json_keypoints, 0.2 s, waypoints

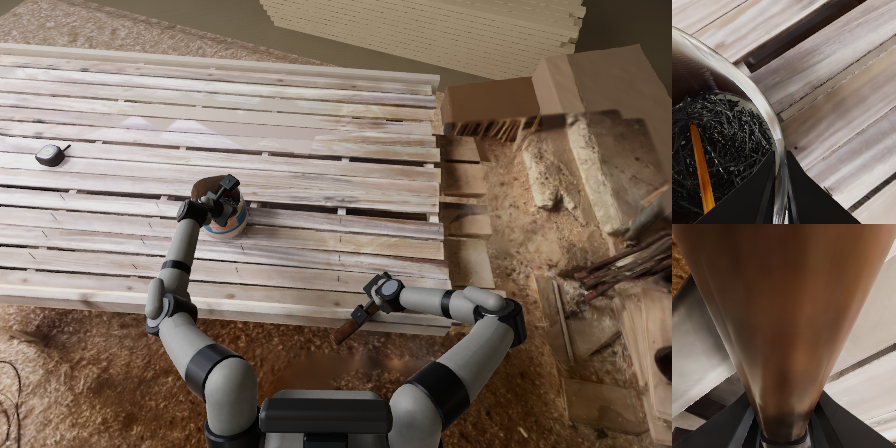R 398 -171 129, 17 -18 -97, 74 67 1, 27. L 635 297 247, 45 -37 -81, -62 -78 0, 6. Camera -81 0 1303, 54 -2 -84, 0 -100 2
{"right": {"points": [377.4, -150.4, 245.4, 380.3, -187.0, 128.8, 414.9, -155.8, 129.2]}, "left": {"points": [580.7, 341.4, 344.7, 627.1, 287.1, 247.4, 643.5, 307.6, 247.2]}}

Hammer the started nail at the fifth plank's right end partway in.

{"right": {"points": [380.4, -151.2, 292.6, 397.9, -179.3, 176.9, 413.4, -166.8, 177.9]}, "left": {"points": [580.6, 341.5, 344.7, 629.1, 289.8, 247.4, 641.5, 305.4, 247.3]}}
